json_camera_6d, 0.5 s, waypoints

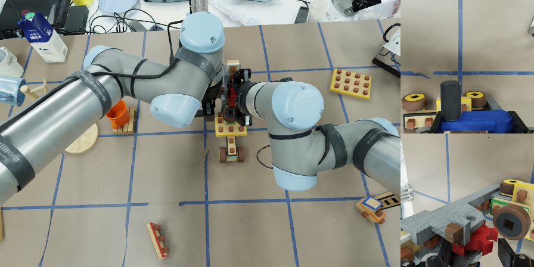R 90 -102 708, -23 -19 96, 6 98 21, 57. L 25 -82 731, 7 29 95, -5 -95 30, 72. Camera 802, -5 -42 -91
{"right": {"position": [0.090, -0.102, 0.708], "rotation": [0.972, -0.109, 0.210, 0.065, 0.976, 0.207], "gripper": 0.057}, "left": {"position": [0.025, -0.082, 0.731], "rotation": [-0.996, 0.064, 0.054, -0.045, -0.954, 0.297], "gripper": 0.072}}

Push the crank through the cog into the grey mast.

{"right": {"position": [0.089, -0.103, 0.706], "rotation": [0.972, -0.110, 0.210, 0.065, 0.975, 0.212], "gripper": 0.047}, "left": {"position": [0.025, -0.082, 0.731], "rotation": [-0.996, 0.064, 0.056, -0.045, -0.953, 0.298], "gripper": 0.032}}
